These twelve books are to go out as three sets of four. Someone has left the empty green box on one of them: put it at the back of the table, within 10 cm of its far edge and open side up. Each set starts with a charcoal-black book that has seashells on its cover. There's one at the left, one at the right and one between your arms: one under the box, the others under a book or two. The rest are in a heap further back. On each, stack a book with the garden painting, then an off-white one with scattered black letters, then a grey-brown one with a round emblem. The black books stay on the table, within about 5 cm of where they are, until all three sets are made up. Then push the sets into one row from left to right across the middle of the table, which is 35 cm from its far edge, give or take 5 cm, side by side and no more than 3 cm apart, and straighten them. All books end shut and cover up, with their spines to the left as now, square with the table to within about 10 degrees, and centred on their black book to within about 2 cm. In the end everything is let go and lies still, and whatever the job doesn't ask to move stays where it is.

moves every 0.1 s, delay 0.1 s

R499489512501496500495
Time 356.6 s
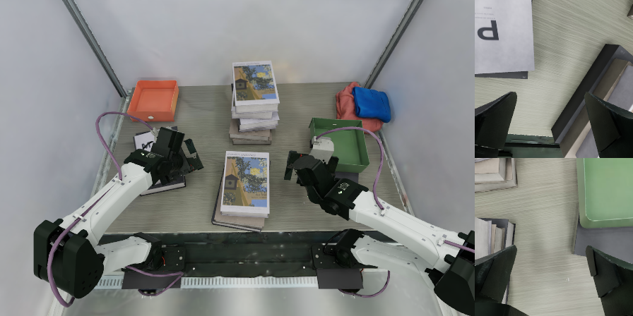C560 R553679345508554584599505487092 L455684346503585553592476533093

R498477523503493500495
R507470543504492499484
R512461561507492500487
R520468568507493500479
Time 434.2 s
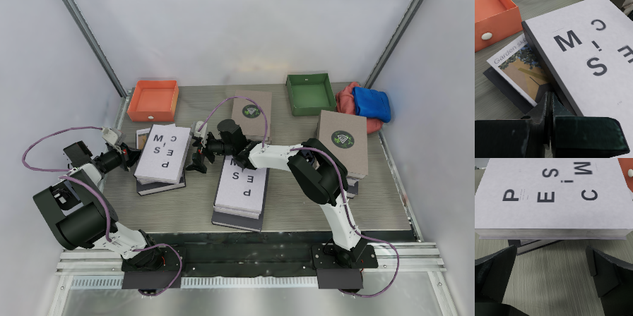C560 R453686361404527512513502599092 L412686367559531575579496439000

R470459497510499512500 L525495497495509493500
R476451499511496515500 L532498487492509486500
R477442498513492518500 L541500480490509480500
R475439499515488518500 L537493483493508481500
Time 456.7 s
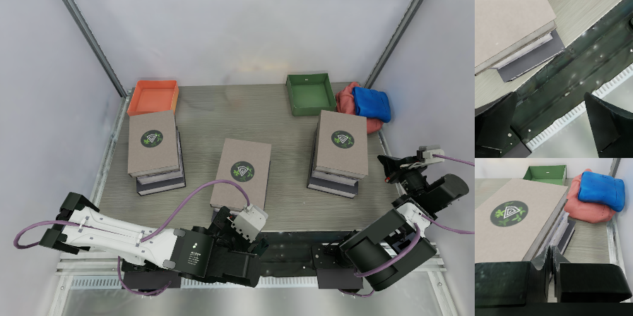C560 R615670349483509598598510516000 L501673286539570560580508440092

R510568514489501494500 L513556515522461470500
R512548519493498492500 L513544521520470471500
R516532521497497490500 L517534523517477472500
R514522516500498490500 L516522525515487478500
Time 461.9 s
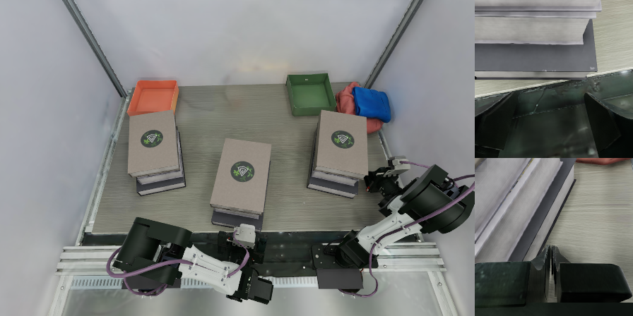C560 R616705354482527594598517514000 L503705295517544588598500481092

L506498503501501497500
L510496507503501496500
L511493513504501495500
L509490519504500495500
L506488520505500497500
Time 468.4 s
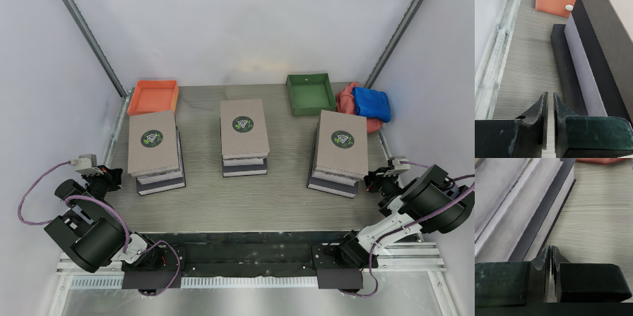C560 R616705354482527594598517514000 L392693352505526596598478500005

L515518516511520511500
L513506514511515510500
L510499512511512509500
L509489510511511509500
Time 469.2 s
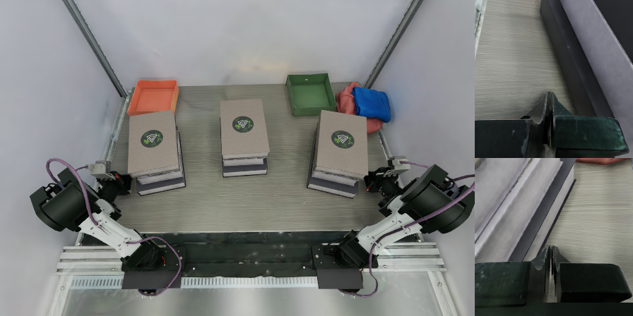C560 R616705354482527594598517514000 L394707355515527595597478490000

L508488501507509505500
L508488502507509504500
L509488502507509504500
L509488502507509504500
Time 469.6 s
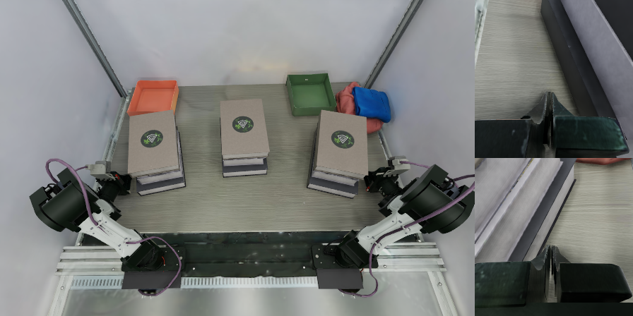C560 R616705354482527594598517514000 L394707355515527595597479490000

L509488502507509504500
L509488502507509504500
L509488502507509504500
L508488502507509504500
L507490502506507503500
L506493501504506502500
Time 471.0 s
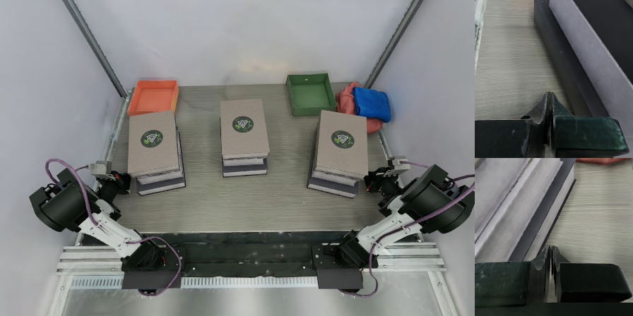C560 R616705354482527594598517514000 L395705356520523595597484484000

L504498500501503499500
L505498500501503499500
L505498500501503499500
L505498500501503499500
R495500500500496500500 L509500501500504499500
R490501500500493500500 L514502502498506498500
R488496506501490499500 L516496506499509500500
R490490512502489497500 L517489510500512501500
R489487513503488499500 L520485510501514500500
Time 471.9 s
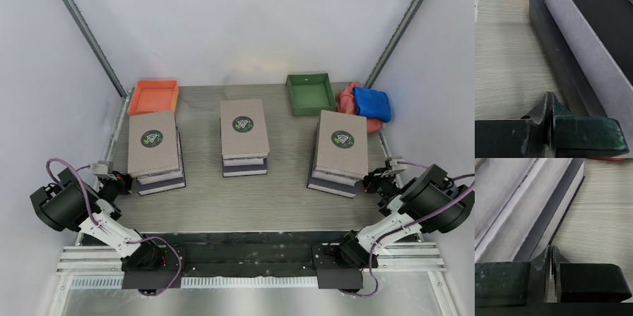C560 R614706353478528593597518518000 L397706355521524595597483483000

R487486510503489500500 L520484510502514499500
R484488506501491503500 L522491506500511495500
R479490505500492506500 L524497503498509492500
R474489507500491506500 L524496505497508493500
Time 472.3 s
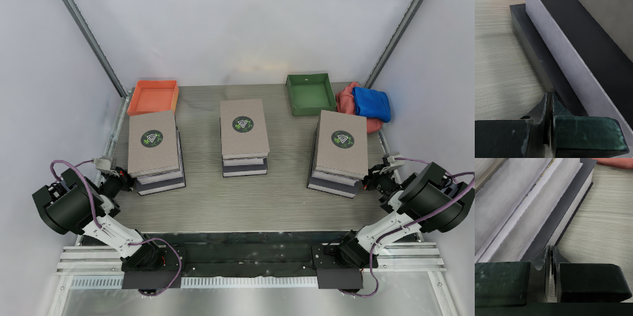C560 R612705356471528592595516525000 L401703358531524592595484473000

R469488510500490506500 L530496508496509492500
R467488511500489506500 L535495510496510492500
R466487512499490506500 L540495511496511492500
R468488512499490506500 L542495511496512491500
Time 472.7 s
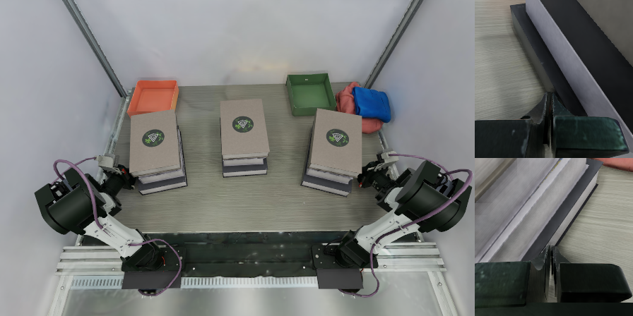C560 R606704358466529589594517530000 L403703360531526592595484473000

R470488513499491506500 L541494511496512491500
R472490513498492506500 L540493511496511491500
R473492514498493505500 L538493512496511492500
R474494514498493505500 L537495512496510492500
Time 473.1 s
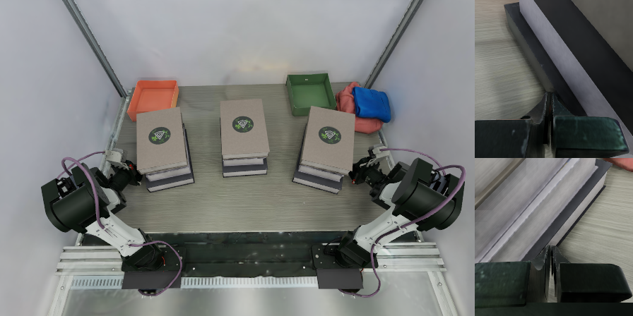C560 R599704361460531586591520535000 L409703363535528590594483469000

R474495515497494505500 L536497512495510492500
R476494516498494504500 L536498512495510492500
R476494516498494504500 L536500513494510491500
R477493517499494504500 L535499514495509492500
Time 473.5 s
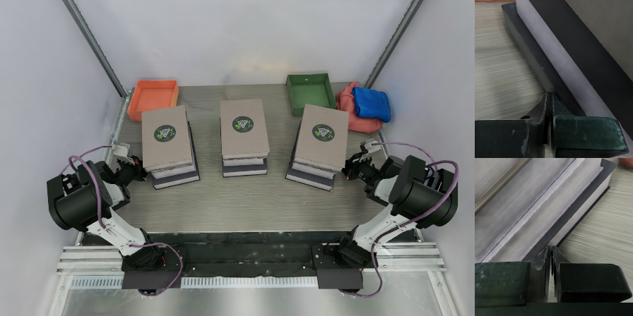C560 R593704365456532584590521539000 L414703367537530588593482467000

R477493517499495503500 L535499514495509492500
R477492518499495503500 L535498514496509493500
R477492519500495503500 L534497515496509493500
R477491519500495503500 L534497516496509493500
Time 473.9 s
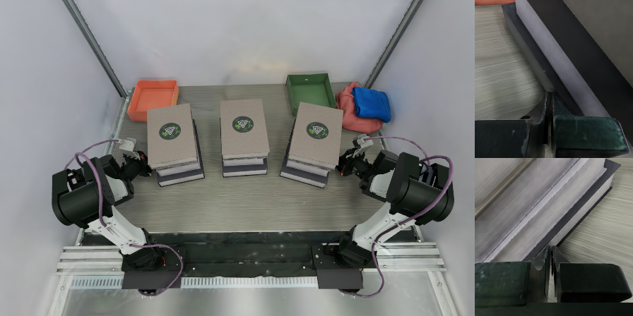C560 R588704368453534582588522542000 L418704371540532586592481465000

R477491520500495503500 L534496517497509493500
R477490520501495502500 L534495517497509494500
R477490520501495502500 L534495517497509494500
R477490520501495502500 L534494517498509494500
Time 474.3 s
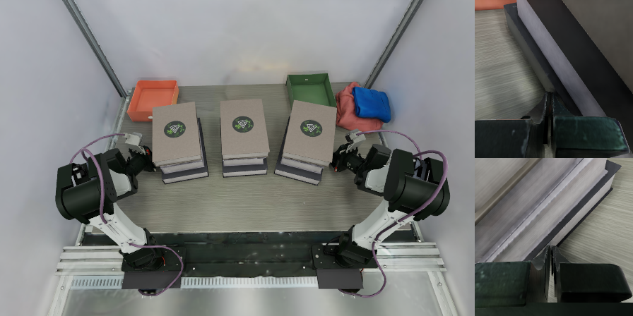C560 R583704372450535579587522544000 L422704376541533585591480463000

R477489520501495503500 L535494517498509494500
R476489520502495503500 L535494517498509494500
R476488520502495503500 L536493518498509494500
R475488520502495503500 L536493518498509494500
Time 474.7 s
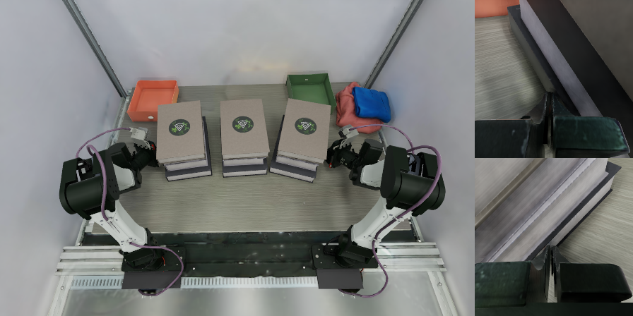C560 R578705376448536577585522547000 L426704380543534584590480462000

R475487521502495503500 L536492518499509495500
R474486521503494503500 L537492518499510495500
R471486519503493503500 L538492517499510495500
R468486517503492504500 L539492517499510494500
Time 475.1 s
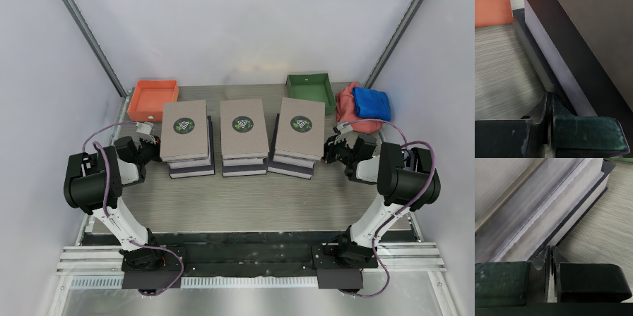C560 R575705381448537577585522548000 L430704385544535582590480460000

R465486516502492504500 L540492516499510494500
R463486515502491505500 L540492516499510494500
R461485514502490505500 L541491515499510494500
R458485511502489507500 L544491512499511493500
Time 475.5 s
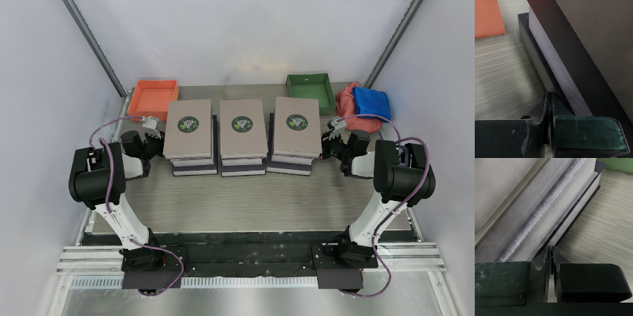C560 R571704385448537577585520548000 L434703390546536581589480459000

R456485507501487508500 L547490509499513493500
R452485499500484510500 L552490502498516491500
R447484491499481512500 L560489495498520489500
R447484486499479512500 L565489489498523487500
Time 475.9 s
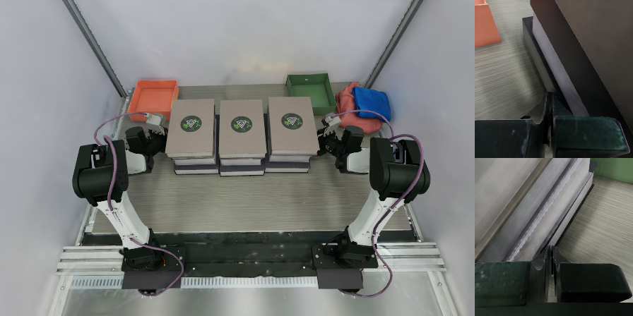C560 R567704388446537576584519551000 L437703393546536581589480459000

R446484481498478513500 L569488485497526486500
R451484482498478513500 L563488485498526486500
R456484482499478513500 L558488485498525487500
R473486487500482510500 L540489489499521490500
R489488492500487507500 L522491493499516493500
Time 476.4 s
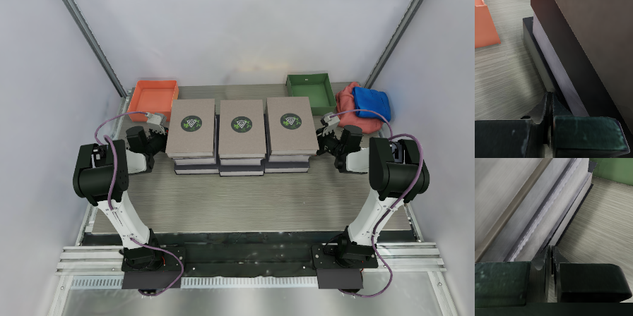C560 R566704388445536575584520551000 L437703394546536581589480459000

R511482495501493502514 L499484493500510498514
R534476498502501497507 L475477493501502502507
R548475486499508492519 L463475476497497506519
R555471476498512488510 L459472462494494509510
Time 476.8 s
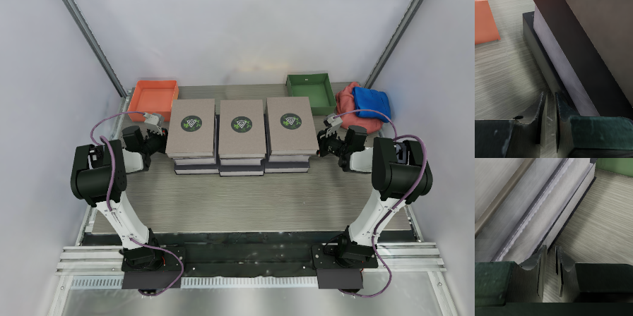C560 R570704386442538572582523553009 L434703392548538579588478457009

R551464466497513486530 L463465449493494511529
R544465457495512486520 L470467440490494512520
R533467452493511487533 L480467436489494512533
R526467448493511487520 L487468433489495511520
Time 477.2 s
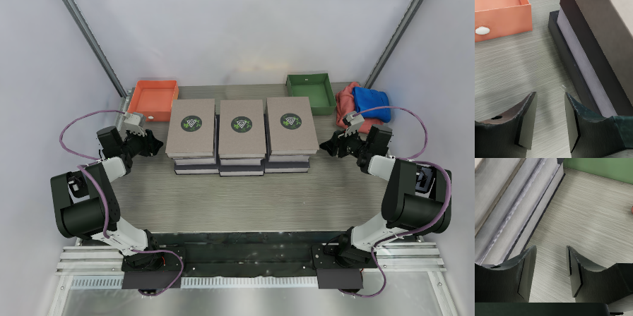C560 R583691377455543578589513544041 L421689380537543582593488464040

R517467446493510488533 L496470431489495510532
R512468445493509489520 L501472430489496509520
R511465452496509490526 L504471439492496508527
R511462460499509490514 L504468448495496507514
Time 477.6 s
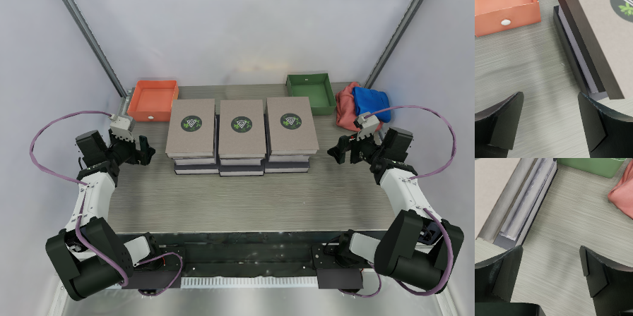C560 R587678365464547581592504539076 L418674365529547583595498469075

R512464474501507491514 L501472465497496506514
R513466486504506492505 L499473478500497506505
R512477494503505494500 L497483489500498504500
R511488497501505496500 L497492493499498502500
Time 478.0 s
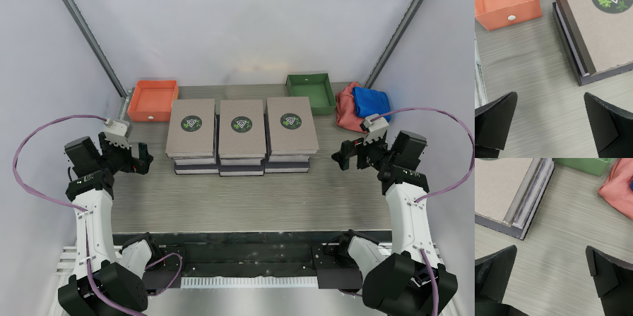C560 R588668355471548583594496535092 L419664353523549584596505471092

R505502498497504499500 L500505495496500499500
R501512498495503502500 L505514496494501496500
R501510499496503502500 L504513497495502496500
R502508499496503501500 L504511497496501497500
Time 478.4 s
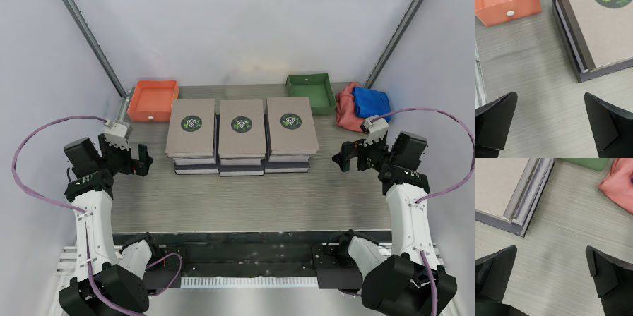C560 R588669354472551581594498534092 L419666352523551583596504471092

R502503500498503500500 L504507497497501497500
R503500500499503500500 L505504496498501498500
R504500500499504500500 L505503497
R505499500499504500500 L505503497
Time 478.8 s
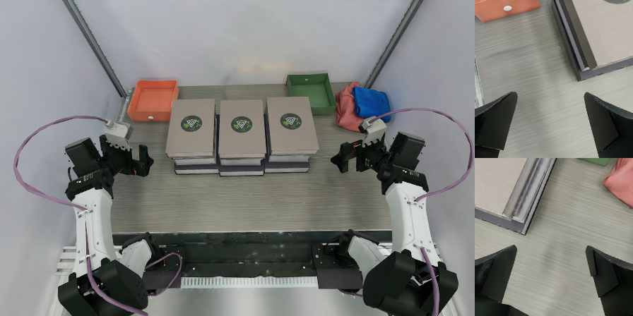C560 R587671354471552580594499534092 L419667352523552582596503471092

R505499500500504500500 L504503497
R504499500500504500500 L504503497
R505499501500504500500 L505503497
R505499501500504500500 L504503497
R505499501500504500500 L504503497
R505499501500504500500 L504503497
R505499501500504500500 L504503497
R504499501500503500500 L505503497
R503499501 L504502497
R503498501 L504502498
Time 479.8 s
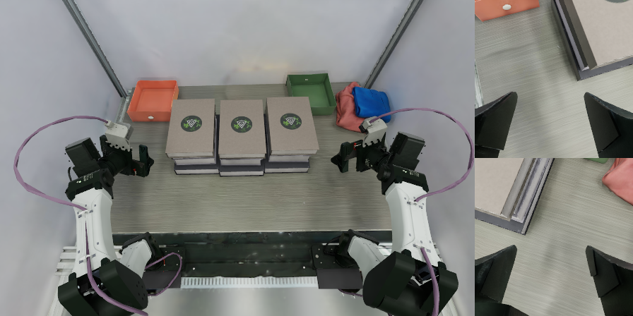C560 R588671353472553580595500533092 L419667351523553582596502471092

R502498501 L504501498
R502498501 L503501499
R502498501 L503501499
R502498501 L503501499
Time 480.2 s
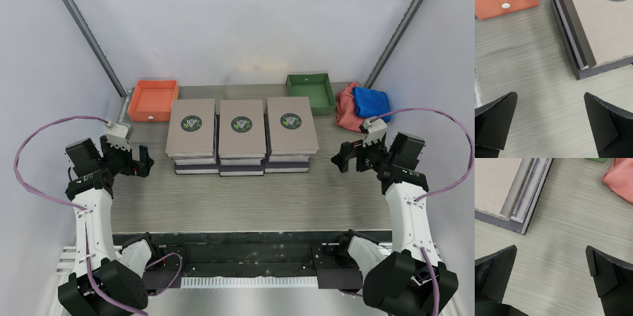C560 R588671353473553580595500532092 L419668351524553581596502471092

R502498501 L503501499
R501498501 L503500499
R501498501 L503501499
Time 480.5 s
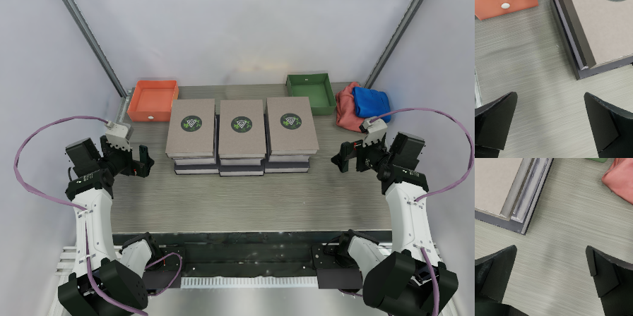C560 R588671353473553580595500532092 L419668351524553581596501471092

done
